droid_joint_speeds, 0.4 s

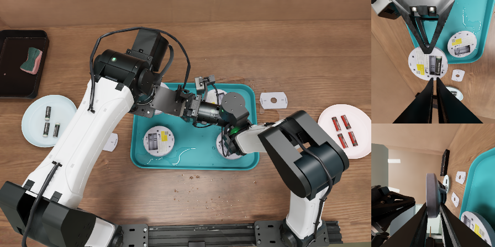R joints 29 119 45 72 -45 82, 355 80 152, 28 96 -2, 10 -5 -99, 23. L joints -23 98 93 -72 -8 83, 341 132 208, 26 3 -96, -93 26 -25, 7. Camera 63 35 809, 33 0 -94, -3 -100 -1

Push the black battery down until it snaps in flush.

[0.00, 0.00, 0.00, 0.00, 0.00, 0.01, 1.00, 0.00, 0.02, 0.02, 0.00, 0.00, 0.01, 0.93]
